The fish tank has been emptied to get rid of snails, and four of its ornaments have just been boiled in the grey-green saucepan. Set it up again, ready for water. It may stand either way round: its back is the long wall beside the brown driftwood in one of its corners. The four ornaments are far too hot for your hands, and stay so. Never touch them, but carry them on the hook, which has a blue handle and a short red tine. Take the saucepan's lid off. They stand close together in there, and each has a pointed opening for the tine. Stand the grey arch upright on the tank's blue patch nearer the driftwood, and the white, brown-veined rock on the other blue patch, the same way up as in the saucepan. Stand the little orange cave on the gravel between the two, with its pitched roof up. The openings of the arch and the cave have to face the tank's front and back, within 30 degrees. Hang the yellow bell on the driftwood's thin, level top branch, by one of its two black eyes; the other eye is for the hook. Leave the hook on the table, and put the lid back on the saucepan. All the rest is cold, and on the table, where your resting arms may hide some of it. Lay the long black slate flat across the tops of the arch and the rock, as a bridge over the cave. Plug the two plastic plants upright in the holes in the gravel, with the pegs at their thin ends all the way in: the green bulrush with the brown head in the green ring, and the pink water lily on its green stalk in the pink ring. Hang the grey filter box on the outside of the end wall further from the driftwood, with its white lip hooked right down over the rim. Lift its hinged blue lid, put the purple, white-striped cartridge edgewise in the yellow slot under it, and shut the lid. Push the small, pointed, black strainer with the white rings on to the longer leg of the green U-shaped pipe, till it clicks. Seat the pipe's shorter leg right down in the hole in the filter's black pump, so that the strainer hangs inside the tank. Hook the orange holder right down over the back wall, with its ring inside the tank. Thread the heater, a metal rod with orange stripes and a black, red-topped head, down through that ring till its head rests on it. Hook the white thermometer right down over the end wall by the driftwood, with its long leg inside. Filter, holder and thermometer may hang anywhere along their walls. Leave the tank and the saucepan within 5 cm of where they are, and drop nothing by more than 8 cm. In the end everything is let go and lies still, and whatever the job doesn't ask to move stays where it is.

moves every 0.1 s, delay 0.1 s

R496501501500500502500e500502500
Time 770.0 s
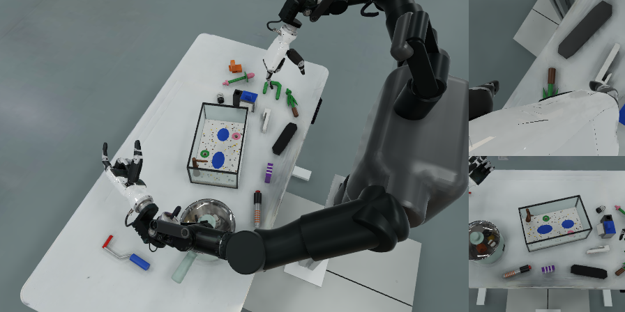C560 R541710448544581462411536474102e607642471 L426681362492443582411542520103e510674294

R485502504500502507500e501506500
R473503508499505513500e503512501
R464504513499507518500e506518500
R460504520500510521500e508522500
R460501528500513523500e511524499
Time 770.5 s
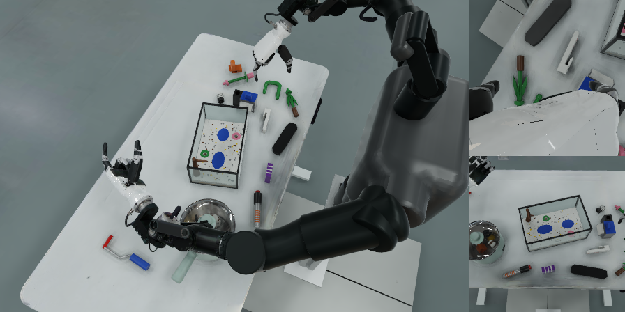C560 R526708453519590460403513481102e608646471 L426681362492443582411542520103e510674294

R465498536500516524500e514524498
R474497543500517522500e516523497
R484497546501517519500e516521496
R492497544501516516500e515518496
R499498536501513512500e513514496
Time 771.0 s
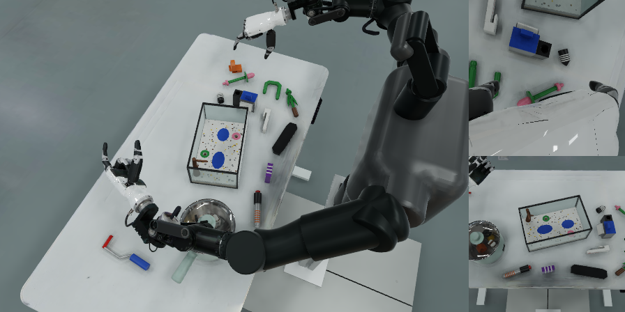C560 R509701475468589466405469508102e614657469 L426681362492443582411542520103e510674294

R502502523500509506500e508508497
R503505509500503501500e503504499
R501502502
hold
hold
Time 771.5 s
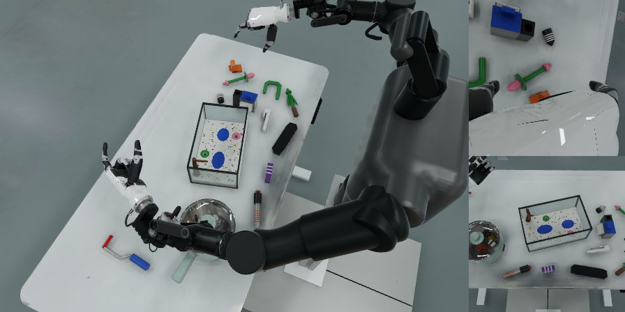C560 R510701483458586471409461517102e618660468 L426681362492443582411542520103e510674293

hold
L505502495493501503460
L510505490486502507460
L513507482483502508472
L515508481483501508490
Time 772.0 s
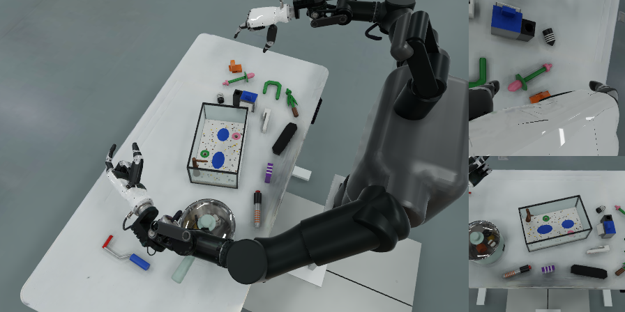C560 R510701483458586471409461517102e618660468 L429682360497454589409538517060e511673287

L518509479483501508495
L520511479483502508500
L521511478482502508500
L522511479482502507500
L523512478483502507500
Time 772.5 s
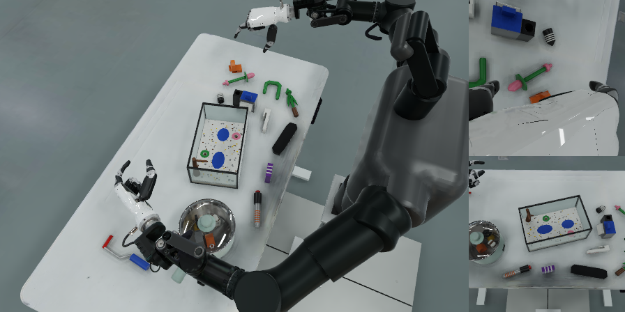C560 R510701483458586471409461517102e618660468 L438687351506483598405528511052e515666270

L524513478483502507500
L526513478482503507500
L527513478482503507500
L527513478483503507500
L528514478483503506500
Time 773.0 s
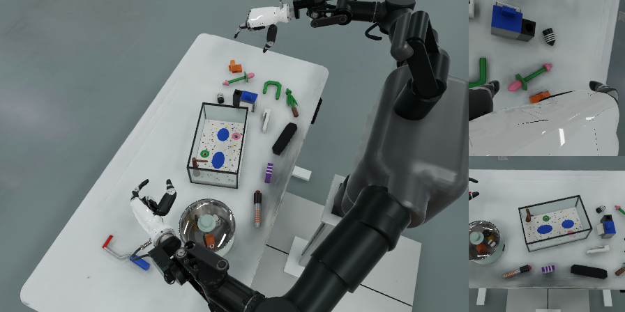C560 R510701483458586471409461517102e618660468 L451694341512515598402517509052e522656257

L517509486490501503500
L517509486490502503500
L525512484486503505500
L519509487489502504500
L519510487489502503500
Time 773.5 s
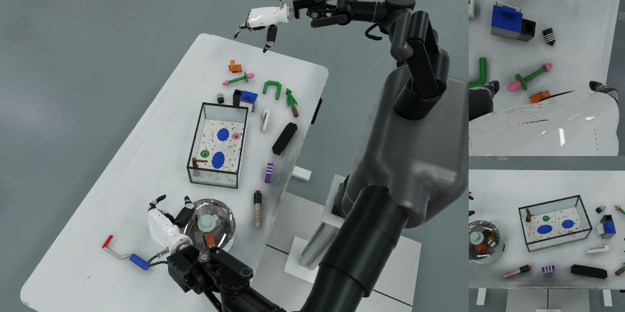C560 R510701483458586471409461517102e618660468 L462699333513537592401510511052e529647250

L524513485486503505500
L519510487490503503500
L517509489491502503500
L518509491490503503500
L517509491491503502500
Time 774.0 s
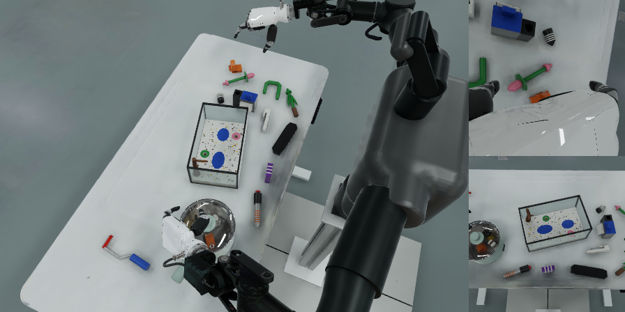C560 R510701483458586471409461517102e618660468 L472704327514555583401504514052e533640248

L512507492493502503500
L510506494493501502500
L509505495494501502500
L507504497495502502500
L507505497495502501500
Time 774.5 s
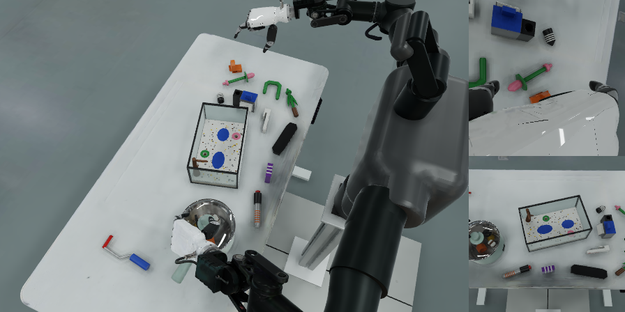C560 R510701483458586471409461517102e618660468 L477707324514565575402501518052e536636247

L507504497495501501500
L506503497496501502500
L505503497496501502500
L503503498
hold
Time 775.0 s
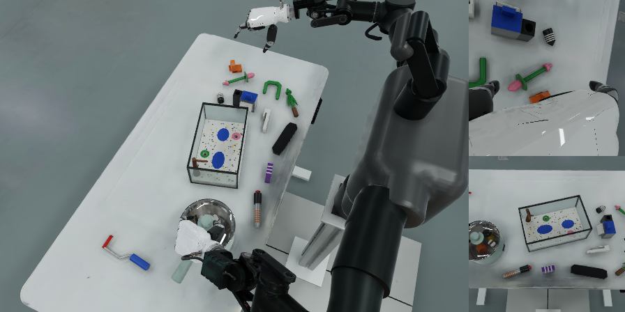C560 R510701483458586471409461517102e618660468 L480708323514571569402499520052e536635246

hold
hold
L501508502
L502514504
L502516504
L501509502
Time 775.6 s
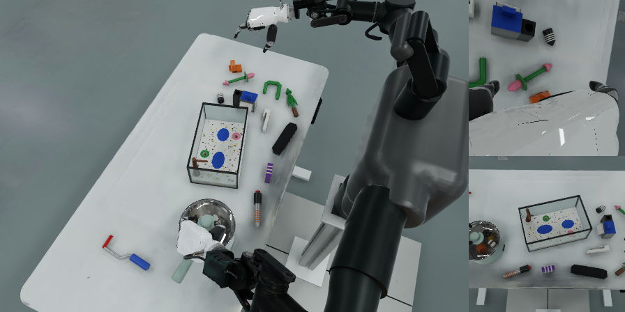C560 R510701483458586471409461517102e618660468 L480712324513571569402499520052e535637247

L500507502
L500508502
L501509502
L500508501
L500508501
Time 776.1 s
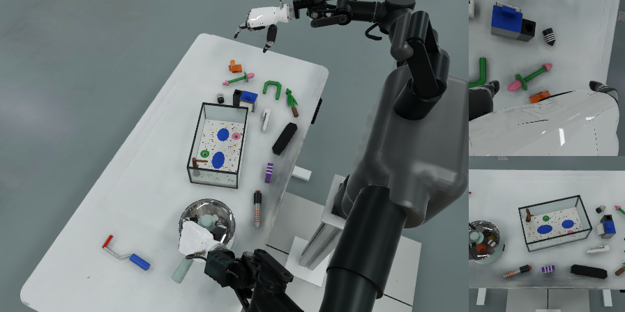C560 R510701483458586471409461517102e618660468 L481716325514571569402499520052e534640247

L500508502
L501506502
L500503501500500499460
L500501500500500499460
L499500500500500500476
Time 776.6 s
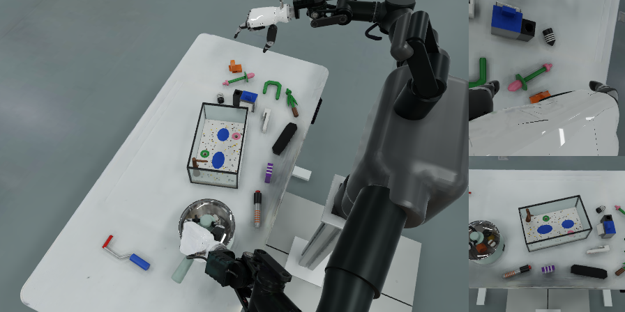C560 R510701483458586471409461517102e618660468 L481718325514571569402500520030e533642248

L499500500500500500476
L500500500500500500476
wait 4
L500493500
L500485500
L493480502
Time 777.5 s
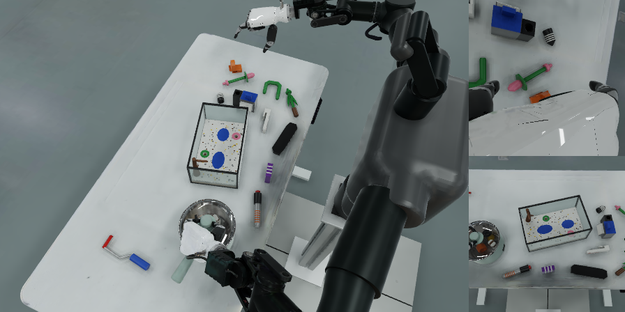C560 R510701483458586471409461517102e618660468 L481717325515571569402501520030e533642248

L486481504
L475484509
L468487513
L476489513
L476491514502499501490
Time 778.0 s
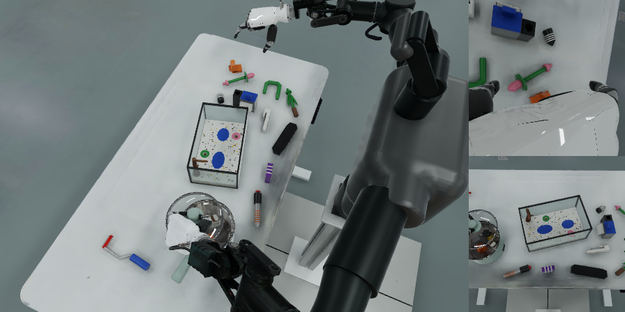C560 R510701483458586471409461517102e618660468 L472711328514572568402501520030e530643249

L470493515501497501490
L468492518501497501490
L469495520501498501490
L468497521501498501490
L469498521501498501490
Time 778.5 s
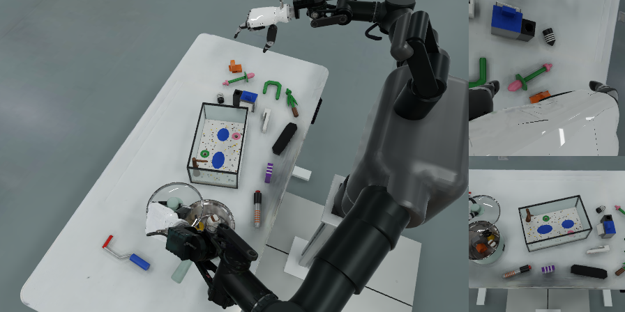C560 R510701483458586471409461517102e618660468 L457709335511572569401501514030e522650256

L471502523
L473508524
L476510524501501500490
L481516524501503499490
L484521525500505500490
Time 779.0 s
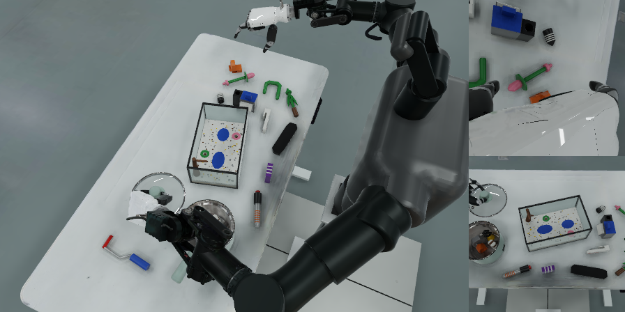C560 R510701483458586471409461517102e618660468 L444714345510572569401501513030e513659268

L488523523500505500490
L494525521501504500490
L499530518
L502529516500502500490
L504525512
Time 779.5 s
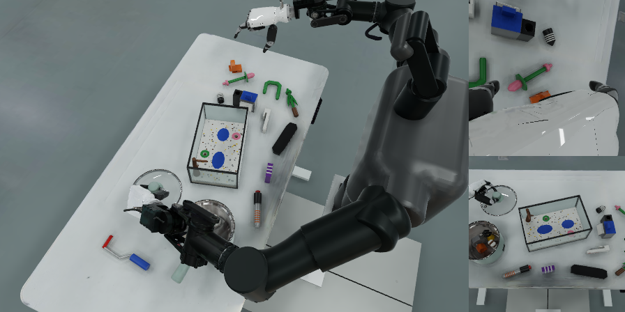C560 R510701483458586471409461517102e618660468 L440728354514572568402501519030e509666281

L504521509
L504519506
L503512505
L501509503
L500509502
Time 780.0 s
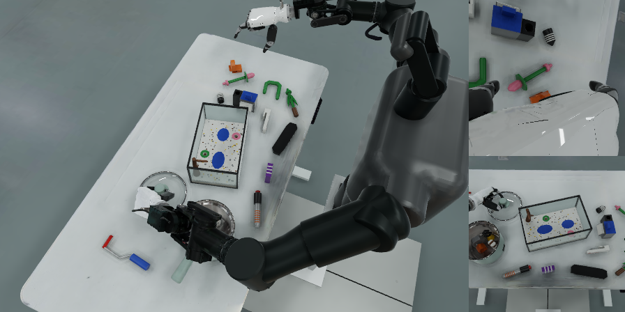C560 R510701483458586471409461517102e618660468 L442737357515572568402502520030e510671287

L501509501
L501507502
L500505501
L500505501
L499506501
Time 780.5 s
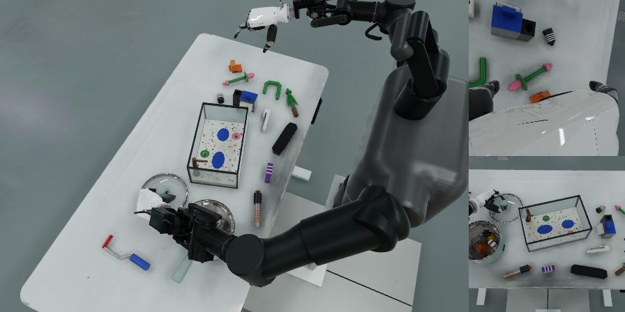C560 R510701483458586471409461517102e618660468 L442741357515572568402502520030e510673289

L500505501
L500502502
hold
hold
hold
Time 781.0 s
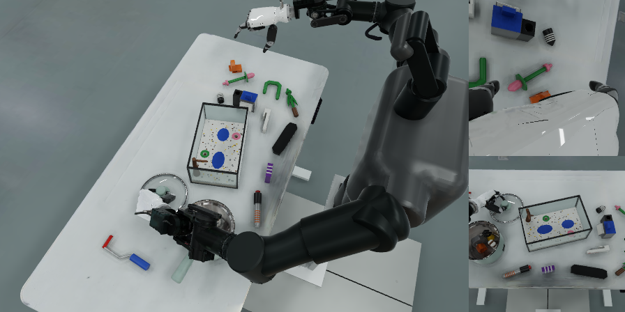C560 R510701483458586471409461517102e618660468 L441742358515572568402501520030e510674291

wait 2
L501501500500501500524
L501501500500500500524
L501501500500500499519
L500499500501500500506
hold
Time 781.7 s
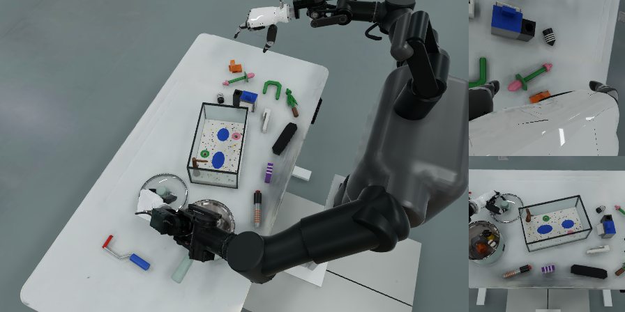C560 R510701483458586471409461517102e618660468 L442743358515572568402501521041e510674291

hold
hold
L499486500
L499474500
L497467499
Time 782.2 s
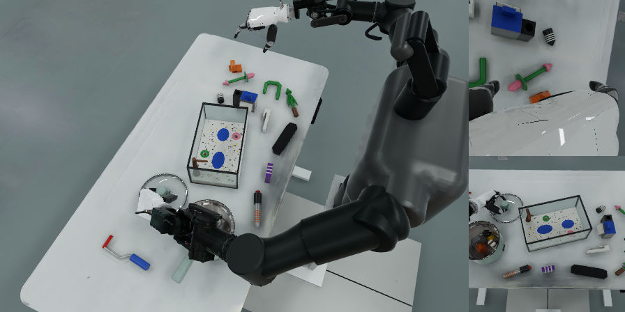C560 R510701483458586471409461517102e618660468 L442740358515571568402502520041e510673289

L498467499
L498479499
L498492499
hold
hold
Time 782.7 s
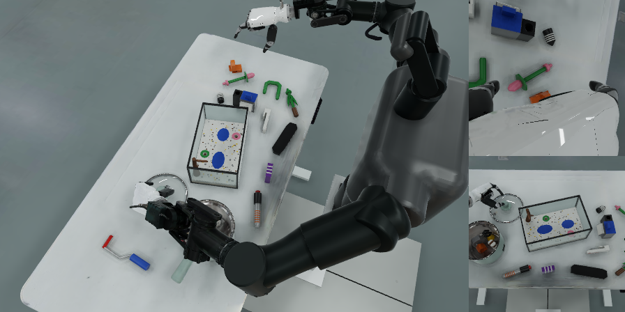C560 R510701483458586471409461517102e618660468 L442730358515571568402501520041e510668282

hold
L498500488499499501500e503500492
L494500454497495503500e513501472
L490497412492490508500e526499449
L490488382486488512500e537491437
L493474379482490515500e541481440
L497468398481494515500e537476453
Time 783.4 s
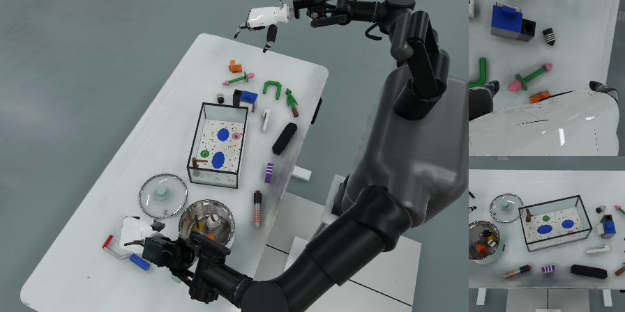C560 R510701483458586471409461517102e618660468 L437725323496580559401488510041e519667265

L501475436486497510500e524480472
L502490473494499504500e511490489
L501499494
hold
hold
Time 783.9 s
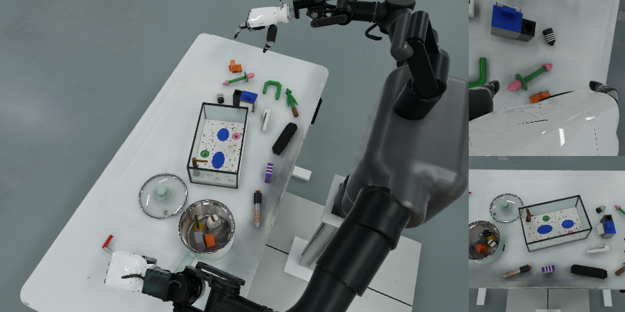C560 R510701483458586471409461517102e618660468 L436717301484587546403477508041e527661254

hold
L506504511503496497495
L512509522506492494495
L510512521507489493500
L505512512507486492500
L501511506506484492500
L499509504505483493500
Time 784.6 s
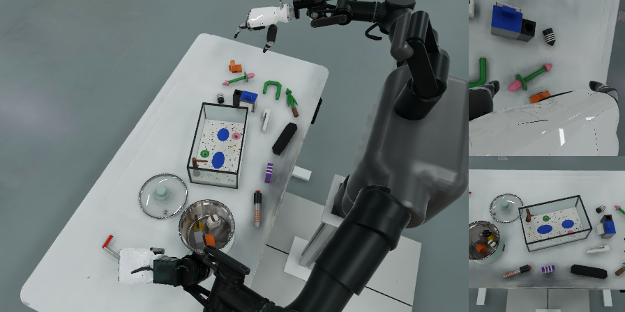C560 R510701483458586471409461517102e618660468 L439722306484585550401489487041e527664256

L497507503505483493500
L496507502506484493500
L495507500505483494500
L495507499505483494500e475468509
L492502494503483495500
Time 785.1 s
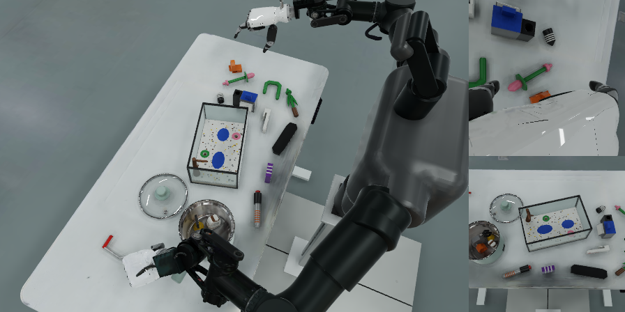C560 R510701483458586471409461517102e618660468 L439729307480583552410506456041e522665261

L488499493503483496500
L490502496503483495500
L491504498503483495500
L490505499503483496500
L491507499503485496500
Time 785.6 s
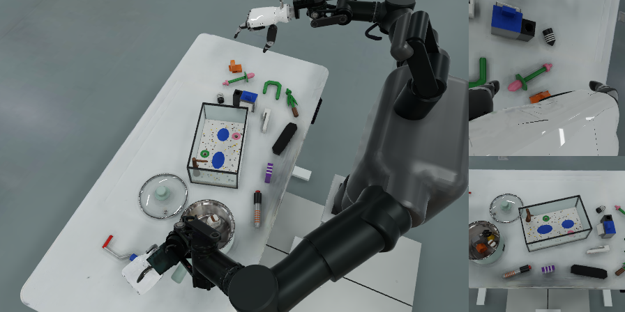C560 R510701483458586471409461517102e618660468 L435733303472583549431518430041e511653270

L494504501502491497500
L496504502501494499500
L497506501501494499500
L498508501502495498500
L498506501501495498500
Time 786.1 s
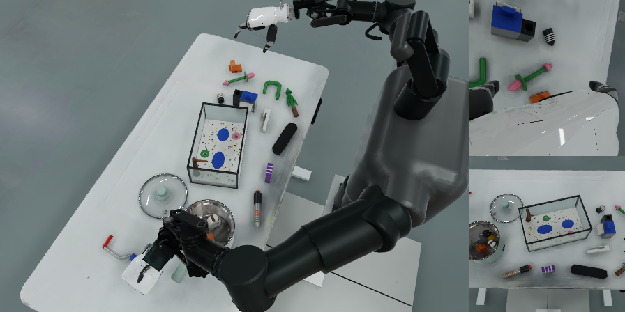C560 R510701483458586471409461517102e618660468 L433736302468582547444524421041e507653277

L499507501501494498500e494498514
L497506502501495498500
L497502502
L500501502
hold
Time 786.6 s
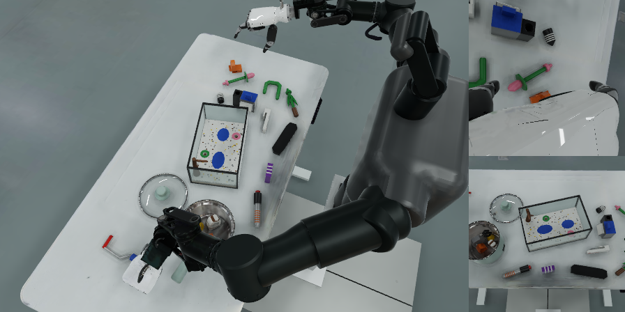C560 R510701483458586471409461517102e618660468 L432739302467582546451527417041e506654282

hold
L500508502
L499514503
L500516503
L500509502
L500508502e497499509
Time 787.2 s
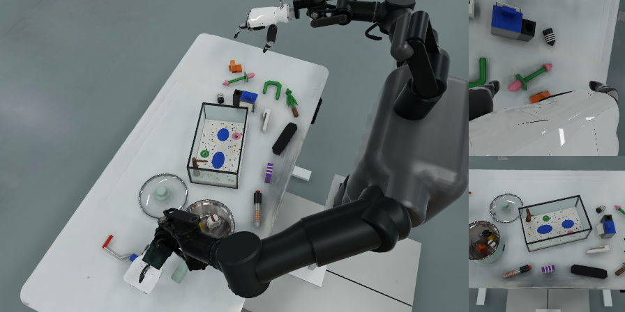C560 R510701483458586471409461517102e618660468 L432743303467583546451527417041e505656284

L498508502e497499511
L497506502
L498505502
L500506501
L500507502
